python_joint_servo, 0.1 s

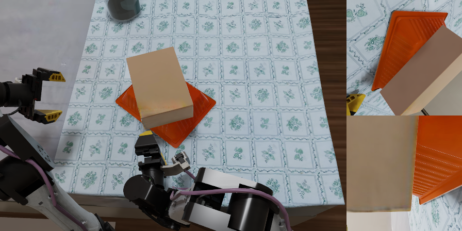R joints 72 126 52 53 65 101, 274 143 76, 98 11 -15, -13 -14 -98, 94. L joints 41 116 106 -85 44 -26, 355 388 190, 41 -57 -71, 79 -16 59, 80. Camera -29 20 842, 46 8 -89, 6 -100 -6
right.servo_j([1.263, 2.198, 0.912, 0.933, 1.130, 1.769])
right.gripper.move(0.094)
left.servo_j([0.722, 2.033, 1.851, -1.481, 0.776, -0.446])
left.gripper.move(0.080)

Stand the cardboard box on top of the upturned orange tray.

right.servo_j([1.284, 2.080, 0.866, 1.038, 1.144, 1.769])
